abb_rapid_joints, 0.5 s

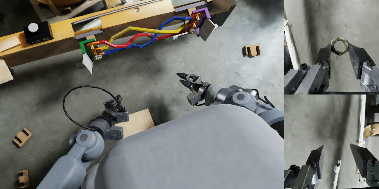R joints -105 46 19 105 -60 8 0, 286 -219 152, 68 42 -60, 58 19 79, 42. L joints 78 -46 13 -113 50 18 24, 292 55 153, 50 -45 -74, -75 20 -63, 25. Camera 101 23 1206, 16 -6 -98, -35 -94 0
T_ROB_R: MoveAbsJ [-105.0,45.8,19.4,104.6,-60.2,7.7,0.1], vmax, fine, tool0;
T_ROB_R: g_MoveTo 42.1;
T_ROB_L: MoveAbsJ [78.4,-45.7,13.0,-113.4,49.8,17.8,23.7], vmax, fine, tool0;
T_ROB_L: g_MoveTo 24.9;

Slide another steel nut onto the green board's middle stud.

T_ROB_R: MoveAbsJ [-99.6,46.1,12.8,111.0,-57.3,4.9,-23.6], vmax, fine, tool0;
T_ROB_R: g_MoveTo 42.0;
T_ROB_L: MoveAbsJ [82.8,-45.6,10.8,-110.7,56.3,16.4,1.6], vmax, fine, tool0;
T_ROB_L: g_MoveTo 0.0;
